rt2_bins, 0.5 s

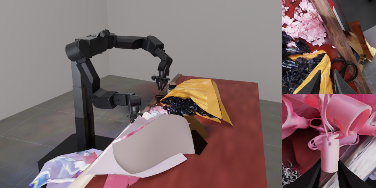R 436 -287 31, 19 -25 -95, -79 -61 0, 28. L 444 200 130, -8 -15 -98, -87 49 0, 24. Camera 990 -1728 819, -32 88 -34, 94 34 0

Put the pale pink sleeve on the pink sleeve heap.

0 127 129 147 122 123 135 195 128 128 128 128 128 128 190
